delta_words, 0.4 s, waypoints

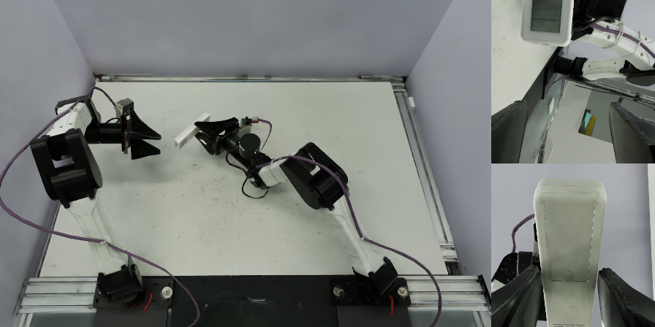R -143 833 612, -73 -6 68, -17 98 -10, 36. L -255 781 529, 94 27 19, 25 -96 16, 58. Camera 945, 0 86 51, 100 1 0

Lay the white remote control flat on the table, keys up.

R left 4 up 28 near 2 tipaway 3 ccw 1 tipleft 4 close 36 L up 8 away 13 tipaway 6 open 1
